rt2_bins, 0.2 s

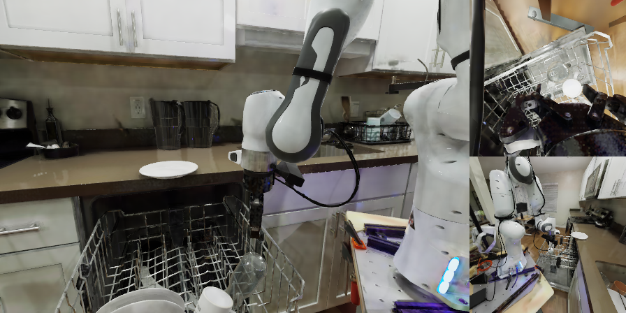R 382 3 -75, 3 -1 -100, -26 97 -2, 84. Camera 235 527 245, 36 -91 -23, -93 -37 0

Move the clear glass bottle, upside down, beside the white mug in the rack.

1 128 128 128 128 128 128 0
